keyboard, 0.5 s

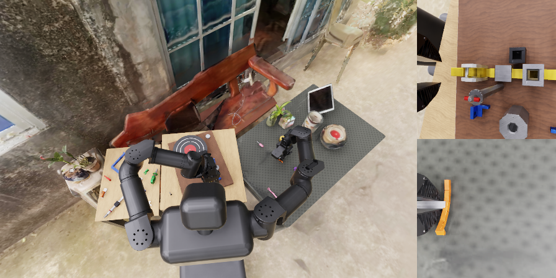R 457 1285 578, 7 99 -7, -70 10 71, 10. L -1 1184 349, 8 97 -24, 94 0 33, 28. Camera 1300, -2 87 49, 100 2 0

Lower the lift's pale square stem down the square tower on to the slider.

R> d1 r19 s2 k1 x10
